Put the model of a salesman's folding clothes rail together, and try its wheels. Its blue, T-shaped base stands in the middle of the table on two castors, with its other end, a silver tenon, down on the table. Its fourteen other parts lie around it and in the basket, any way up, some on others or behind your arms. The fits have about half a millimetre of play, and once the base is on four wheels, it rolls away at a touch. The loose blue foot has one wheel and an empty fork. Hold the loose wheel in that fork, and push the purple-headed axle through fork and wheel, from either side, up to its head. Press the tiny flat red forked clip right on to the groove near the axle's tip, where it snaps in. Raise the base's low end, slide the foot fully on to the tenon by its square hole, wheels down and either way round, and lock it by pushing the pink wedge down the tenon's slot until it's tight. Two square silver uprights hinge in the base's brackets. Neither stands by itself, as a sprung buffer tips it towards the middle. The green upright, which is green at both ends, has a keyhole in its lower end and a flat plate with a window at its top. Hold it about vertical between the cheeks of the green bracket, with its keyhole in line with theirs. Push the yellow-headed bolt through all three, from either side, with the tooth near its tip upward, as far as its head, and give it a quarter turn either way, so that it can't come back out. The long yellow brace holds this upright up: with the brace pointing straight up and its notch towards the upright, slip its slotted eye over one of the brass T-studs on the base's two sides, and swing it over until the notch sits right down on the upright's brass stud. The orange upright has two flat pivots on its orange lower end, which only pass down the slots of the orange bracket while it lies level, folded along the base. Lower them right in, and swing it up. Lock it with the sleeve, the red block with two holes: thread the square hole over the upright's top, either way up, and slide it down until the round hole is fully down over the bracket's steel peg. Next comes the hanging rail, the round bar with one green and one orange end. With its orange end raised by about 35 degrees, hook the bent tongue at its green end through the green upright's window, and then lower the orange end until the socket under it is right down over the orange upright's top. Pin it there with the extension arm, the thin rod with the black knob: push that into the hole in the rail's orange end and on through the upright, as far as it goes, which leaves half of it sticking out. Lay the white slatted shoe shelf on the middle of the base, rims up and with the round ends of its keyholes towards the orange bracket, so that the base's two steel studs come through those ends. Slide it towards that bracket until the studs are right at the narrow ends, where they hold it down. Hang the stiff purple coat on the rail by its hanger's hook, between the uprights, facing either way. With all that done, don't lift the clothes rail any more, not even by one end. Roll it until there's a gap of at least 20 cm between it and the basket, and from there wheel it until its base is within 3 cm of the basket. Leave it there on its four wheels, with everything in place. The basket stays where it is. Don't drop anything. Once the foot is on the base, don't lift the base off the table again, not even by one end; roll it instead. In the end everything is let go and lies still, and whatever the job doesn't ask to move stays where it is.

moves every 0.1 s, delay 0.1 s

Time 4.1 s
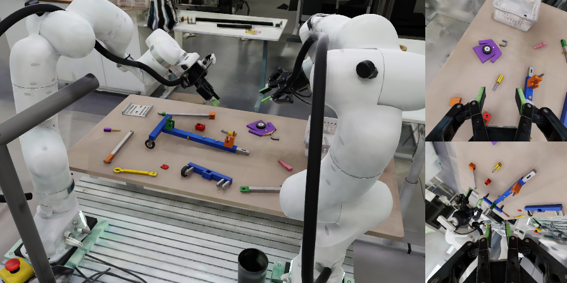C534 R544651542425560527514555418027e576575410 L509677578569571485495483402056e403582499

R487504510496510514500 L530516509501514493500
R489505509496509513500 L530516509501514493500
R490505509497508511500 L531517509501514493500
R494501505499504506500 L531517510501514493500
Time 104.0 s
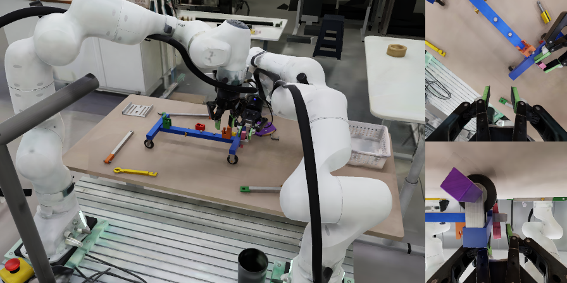C534 R531690540471533410596508472030e573633497 L511669522488599507591509540040e405579485

R500503501 L482494509511510513500
R500503501 L483495508511510512500
R500503501 L483495508512510511500
R500503501 L482495508512510511500
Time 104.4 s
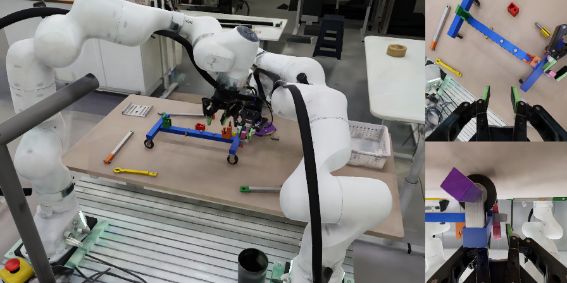C534 R531690540471533410596508472030e573633497 L503667525473593525594520527040e407580483

R500503501 L489496505507506507500
R500503501 L491497504506504505500
R500503501 L490497506506505506500
R500503501 L489497504507506507500
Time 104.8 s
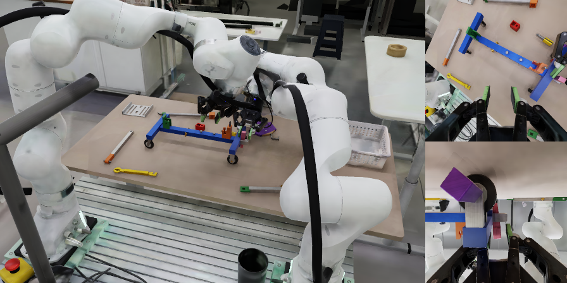C534 R531690540471533410596508472030e573633497 L498666527466586538594528521040e406579482

R500503501 L493497502505504504500
R500503501 L494497504504503503500
R500503501 L493497504504504504500
R500503501 L493497503505504505500
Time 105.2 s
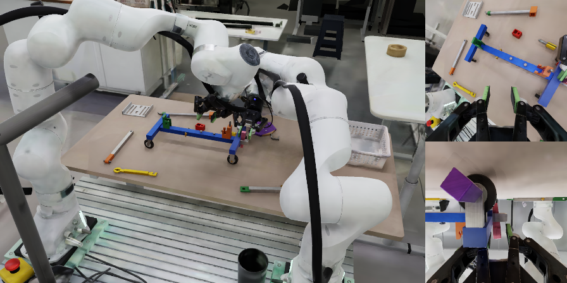C534 R531690540471533410596508472030e573633497 L495665529463580546593533517040e405579481

R500503501 L493498502505504504500
R500503501 L495498502504502502500
R500503501 L497499502498509506500
R500503501 L500499501492516511500
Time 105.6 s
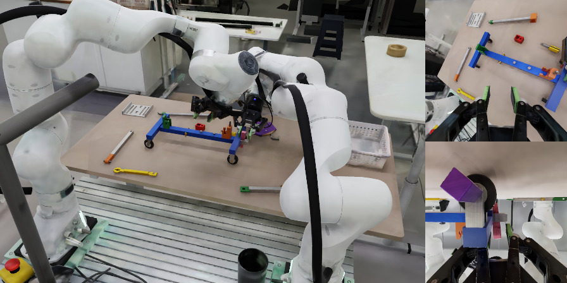C534 R531690540471533410596508472030e573633497 L493664529462576552592538512040e405579480

R500503501 L501499501487527519500
R500503501 L501499501483535524500
R500503501 L501499501482536525500
R500503501 L500500502482536525500
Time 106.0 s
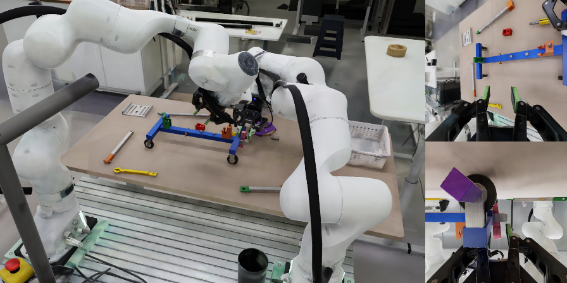C534 R531690540471533410596508472030e573633497 L493664529462576553571561464040e405579480

R500503501 L501500502482536526500
R500503501 L501500501482536526500
R500503501 L501499501482536525500
R500503501 L501498502482536525500
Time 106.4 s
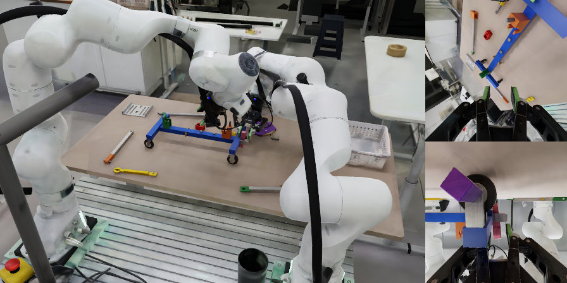C534 R531690540471533410596508472030e573633497 L493664529462576553512561422040e405579480

R500503501 L500498502482536525500
R500503501 L500499501482536526500
R500503501 L500499501490520514500
R500503501 L501499501498504503500
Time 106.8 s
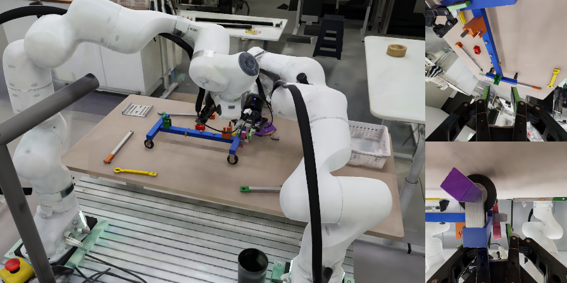C534 R531690540471533410596508472030e573633497 L493664529462576553452533418040e405579480

R500503501 L501500501
R500503501
R500503501
R500503501
R500503501
R500503501
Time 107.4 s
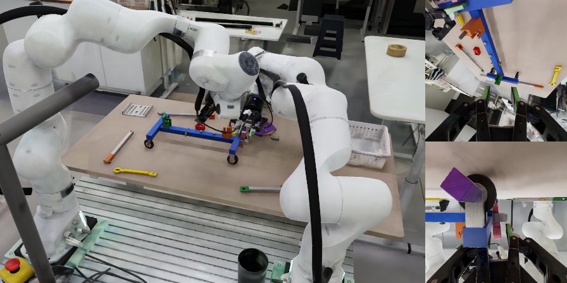C534 R531690540471533410596508472030e573633497 L493664529462576553451531419040e405579480

R500503501 L500500500492516511500
R500503501 L500500500484532523500
R500503501 L500499501481536526500
R500503501 L500499501481536525500
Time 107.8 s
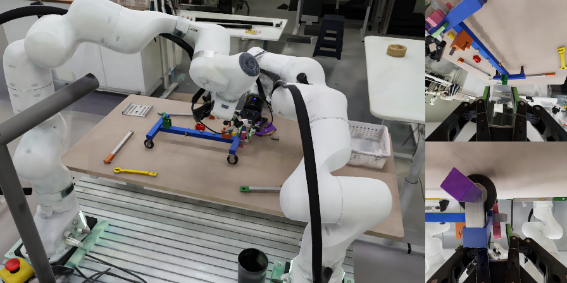C534 R531690540471533410596508472030e573633497 L493664529461576553423505436040e405579480

R500503501 L500499501481536525500
R500503501 L499500499482536525500
R500503501 L499500500482536525500
R500503501 L499499500481536525500
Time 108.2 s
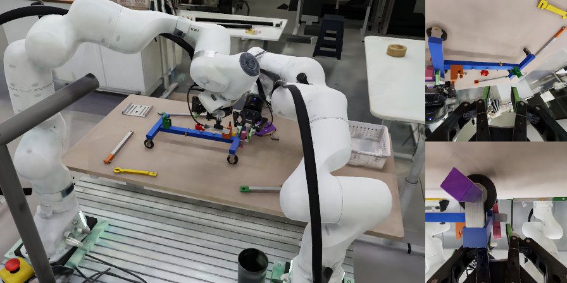C534 R531690540471533410596508472030e573633497 L493664529461576553409460490040e405579480

R500503501 L499499501485528520500
R500503501 L499499500489520514500
R500503501 L493498501499514510500
R500503501 L487496504508509507500
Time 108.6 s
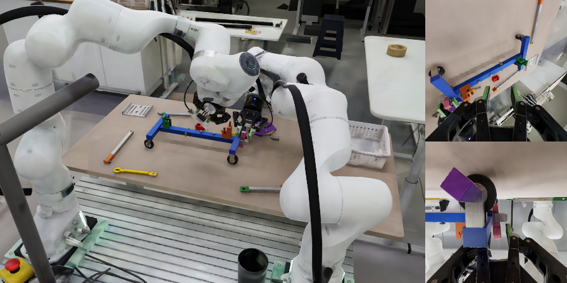C534 R531690540471533410596508472030e573633497 L493664530461575554428439533040e405579480

R500503501 L481495505513509507500
R500503501 L481494506513510508500
R500503501 L481494508513511508500
R500503501 L481495508514511508500
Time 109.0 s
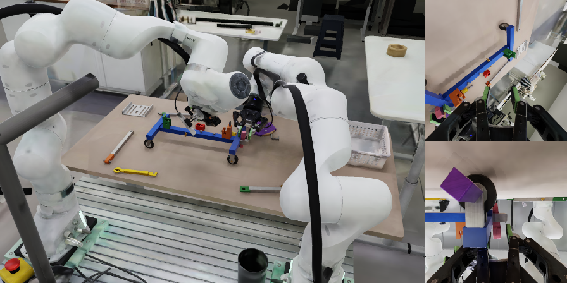C534 R531690540471533410596508472030e573633497 L486662532462560571440426531040e401578478

R500503501 L481494507514511507500
R500503501 L481494506514511507500
R500503501 L481494507514511506500
R500503501 L481495507514511506500
